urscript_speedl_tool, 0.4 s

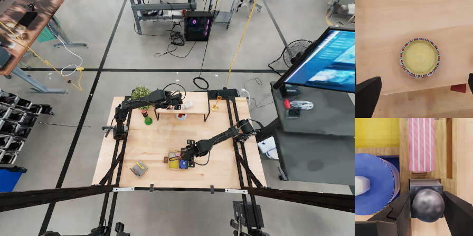R 63 977 159, -33 94 1, 6 1 100, 28. L -62 788 464, 8 87 49, 99 -1 -15, 79. Camera 1037, 0 91 42, 100 0 0

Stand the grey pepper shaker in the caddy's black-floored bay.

speedl(in_tool([0.000, 0.000, 0.001, 0.00, -0.01, 0.00]), a=5) # right
rq_move(119) # right
speedl(in_tool([0.000, 0.000, 0.000, 0.00, 0.00, 0.00]), a=5) # left
rq_move(0) # left
